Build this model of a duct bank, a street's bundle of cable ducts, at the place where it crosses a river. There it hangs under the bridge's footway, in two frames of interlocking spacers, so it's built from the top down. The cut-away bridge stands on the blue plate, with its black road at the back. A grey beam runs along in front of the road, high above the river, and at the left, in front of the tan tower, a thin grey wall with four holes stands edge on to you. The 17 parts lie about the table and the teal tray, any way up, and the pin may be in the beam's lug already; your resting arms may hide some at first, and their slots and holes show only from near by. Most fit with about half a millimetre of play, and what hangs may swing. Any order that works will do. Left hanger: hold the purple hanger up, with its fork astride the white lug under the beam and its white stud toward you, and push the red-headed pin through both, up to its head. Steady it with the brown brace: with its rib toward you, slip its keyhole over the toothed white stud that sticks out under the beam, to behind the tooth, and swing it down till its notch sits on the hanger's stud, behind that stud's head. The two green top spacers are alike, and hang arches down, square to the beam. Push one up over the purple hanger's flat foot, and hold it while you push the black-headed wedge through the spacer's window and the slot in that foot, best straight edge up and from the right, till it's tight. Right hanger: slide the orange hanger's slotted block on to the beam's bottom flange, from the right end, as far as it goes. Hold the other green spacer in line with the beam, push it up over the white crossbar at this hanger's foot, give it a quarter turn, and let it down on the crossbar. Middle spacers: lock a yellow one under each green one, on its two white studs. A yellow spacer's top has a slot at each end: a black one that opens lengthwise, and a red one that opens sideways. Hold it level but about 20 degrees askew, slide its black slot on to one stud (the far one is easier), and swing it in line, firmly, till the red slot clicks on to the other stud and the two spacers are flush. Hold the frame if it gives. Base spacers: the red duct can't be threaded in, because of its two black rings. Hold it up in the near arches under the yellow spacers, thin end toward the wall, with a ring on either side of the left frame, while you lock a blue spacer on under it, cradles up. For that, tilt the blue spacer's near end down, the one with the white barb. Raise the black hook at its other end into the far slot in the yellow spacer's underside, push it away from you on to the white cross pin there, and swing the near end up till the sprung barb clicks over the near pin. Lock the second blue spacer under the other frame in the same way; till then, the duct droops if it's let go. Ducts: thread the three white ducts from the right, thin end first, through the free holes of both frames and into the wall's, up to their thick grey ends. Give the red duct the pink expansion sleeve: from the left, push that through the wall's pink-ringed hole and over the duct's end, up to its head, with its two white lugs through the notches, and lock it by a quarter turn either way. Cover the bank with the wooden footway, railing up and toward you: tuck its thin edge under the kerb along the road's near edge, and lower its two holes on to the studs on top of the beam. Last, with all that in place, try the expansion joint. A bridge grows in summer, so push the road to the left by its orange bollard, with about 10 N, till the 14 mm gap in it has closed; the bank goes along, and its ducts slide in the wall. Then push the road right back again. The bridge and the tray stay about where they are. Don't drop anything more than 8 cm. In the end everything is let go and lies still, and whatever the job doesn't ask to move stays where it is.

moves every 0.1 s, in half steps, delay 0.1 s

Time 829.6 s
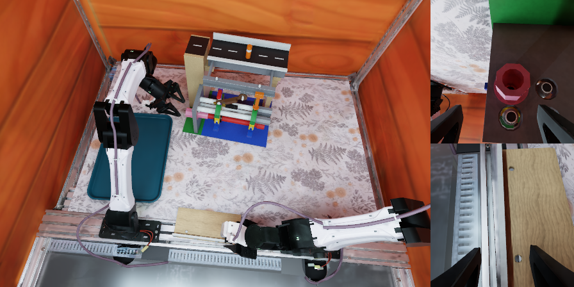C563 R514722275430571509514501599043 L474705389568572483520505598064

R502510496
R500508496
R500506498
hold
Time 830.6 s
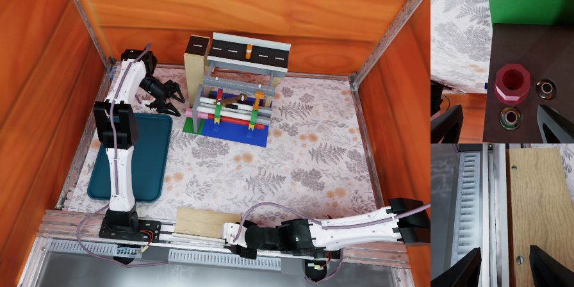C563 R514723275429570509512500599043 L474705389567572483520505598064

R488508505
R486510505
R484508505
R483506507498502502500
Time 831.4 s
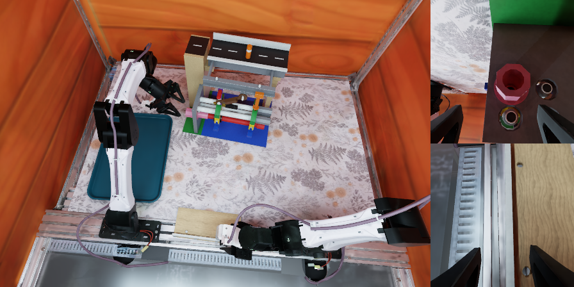C563 R511727274430571507510501599043 L474705389567572483519505598064

R487504507
R489504507
R489504509
R483494509500504504500
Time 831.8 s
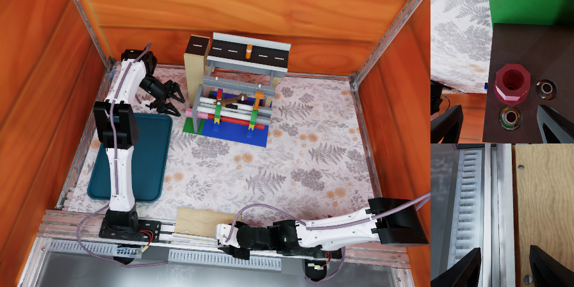C563 R509728274429571506510502599043 L474705389567572483519505598064

R475486508500504506500
R475488508500504506500
R473486510501504508500
R475488510501504508500
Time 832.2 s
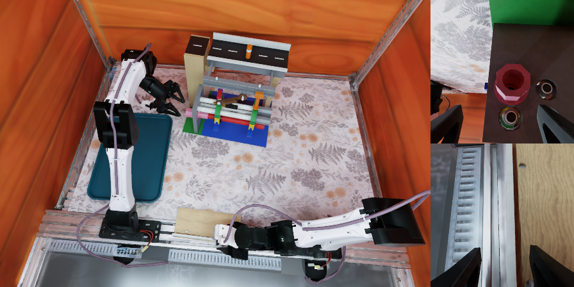C563 R508730274430571506510502599043 L474705389567572483519505598064

R477490510500504506500
R481494510
R485498509
R487496509500502504500
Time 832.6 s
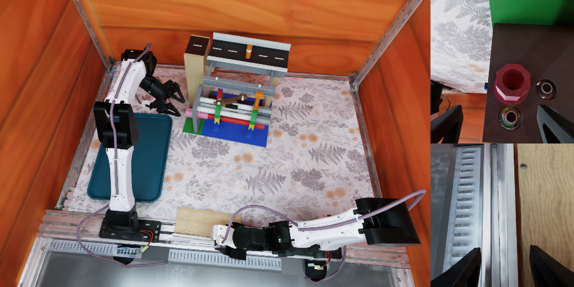C563 R507731274430571506510502599043 L474705389567572483519505598064

R489498509
R493498511
R495498510
R497498508
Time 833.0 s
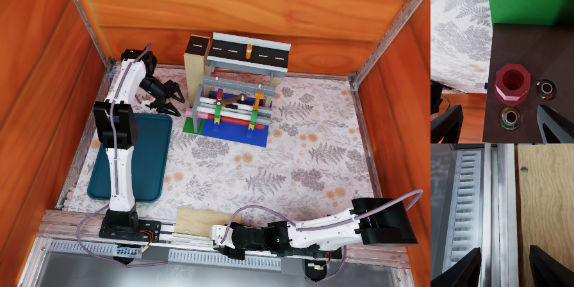C563 R505731274429570506510502599043 L474705389567572483519505598064

R497500508
R499500508
R499500508
R498500504
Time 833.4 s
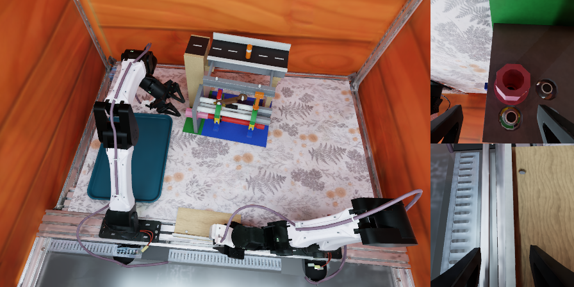C563 R505731275428570506511502599043 L474705389567572483519505598064

hold
hold
hold
hold
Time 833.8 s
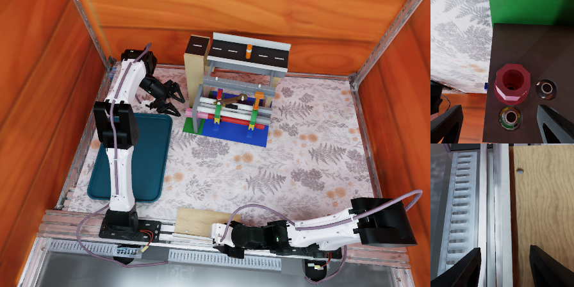C563 R505731276429570507511502599043 L474705389567572483519505598064

R500498500500502500460
R500498500500500498460
R500498500500500498479
R500498500500500498493
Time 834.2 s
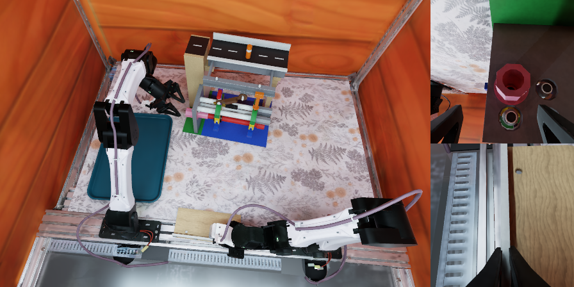C563 R505731276429570507511502599007 L474705389567572483519505598064

R500498500500500498493
R500498500500500498493
hold
hold
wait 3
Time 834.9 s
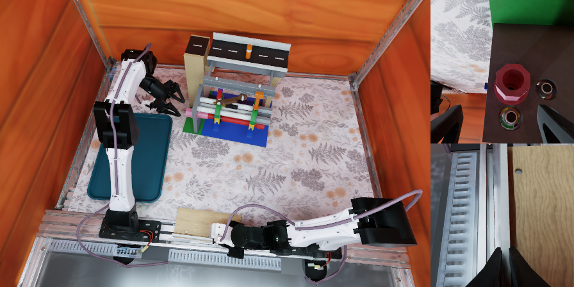C563 R505731276429570507511502599007 L474705389567572483519505598064

hold
hold
R506492500 L506492498506502504500
R510482499500500498493 L512486495512504505500
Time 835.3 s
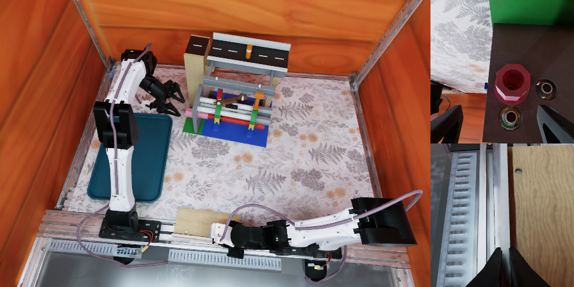C563 R505731276429570507511502599007 L474705389567572483519505598064

R510462499 L515470483525508514500
R506442500 L518454472538512521500
R502416504 L519422458559518531500
R502398506 L516400455575518536500
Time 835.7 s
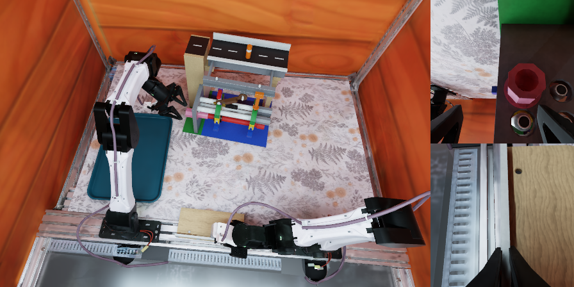C563 R508728276432573507511501599007 L476705385564575482522505597064

R530424520502502500493 L508400449585516539500
R557460530504504494493 L500406450589512539500
R594496543505504488493 L500418448589508535500
R616508545507502485493 L504424446589504529500
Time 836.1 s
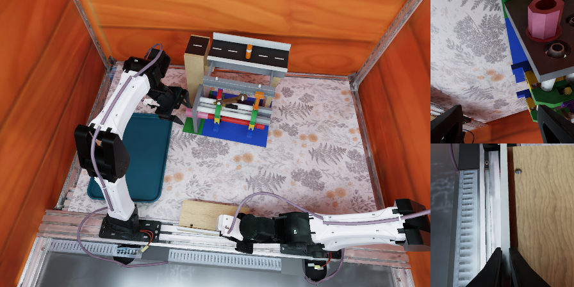C563 R512715279431572508514502599007 L480689369548588504538476589064

R631524537507502487493 L511430433586504519500
R642544525507498483493 L516432422583502511500
R621554508501496484493 L511438411582502497500
R596554500497496486493 L506444403581500487500
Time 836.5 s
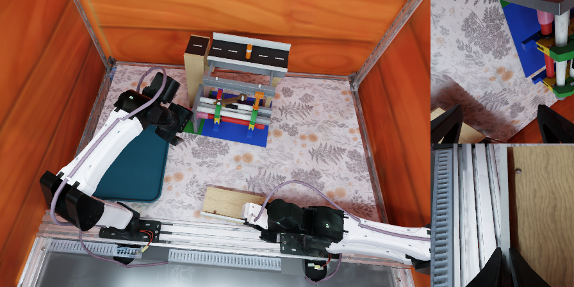C563 R531713287433572516521498598007 L484682349541587528551453572064

R532510523491496507493 L492458404580496471500
R482472554486498527493 L487464411581492457500
R455450588487500533493 L494462452574484448500
R438434603493494537493 L509452489568476442500
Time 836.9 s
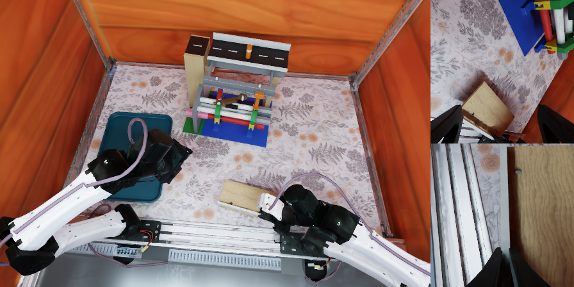C563 R541717295436575517532506594007 L483682324553571547553429547064

R434432622501492534493 L547430540562460447500
R439440637506496528493 L578424566557452455500
R449438616506496522493 L602400574555444455500
R457432594506498520493 L608390573552438454500
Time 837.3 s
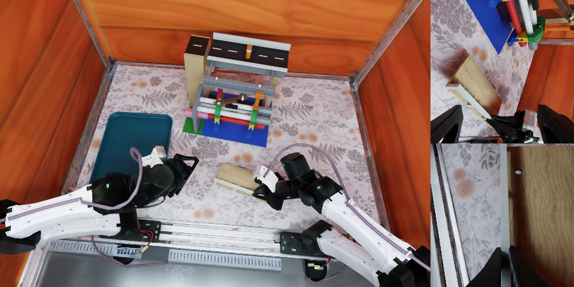C563 R537715310434574512538520590007 L489682321559552562542415531064

R458394574510498521493 L589394555546442454500
R459372566510500523493 L567386539542448448500
R463356559508502521493 L529394530532458451500
R468354553504504520493 L504408524525466458500
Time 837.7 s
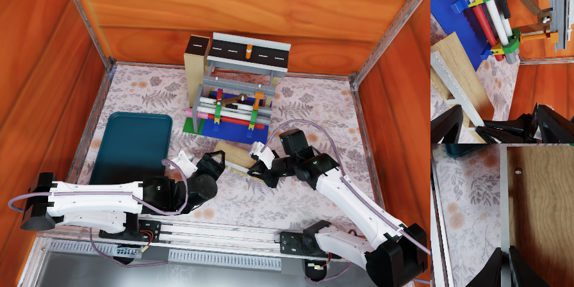C563 R532699326429569516539519590007 L509680328546536581535409520064

R475372540499504518493 L489426519517476466500
R478390530497504516493 L487438513512482471500
R485426515497502512493 L489448511510486477500
R487448511497500510493 L489456509509488481500
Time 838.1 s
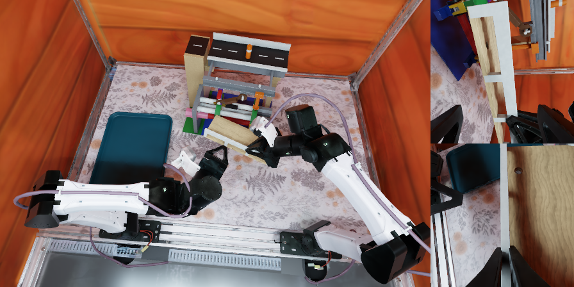C563 R528678334425563522540517590007 L509676329542529586528406517064

R488472505497498508493 L489456509509488483500
R490482505497498508493 L491456509509490481500
R490488503499498508493 L491458507509490481500
R488486505501498508493 L491460507509490483500
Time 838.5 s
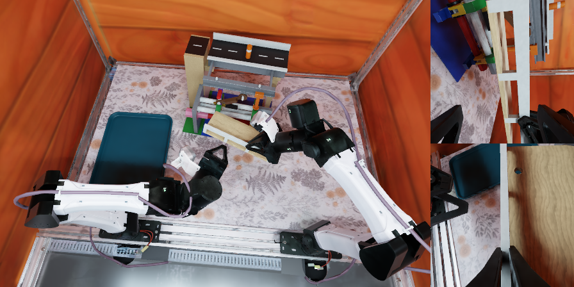C563 R528675334425562521541519589007 L509675329541528587528406517064

R488486505501498508493 L491460507509490483500
R489484507501498508493 L491460507509490483500
R489486507503498508493 L493462507507492483500
R491486507502498506493 L494468504505494486500
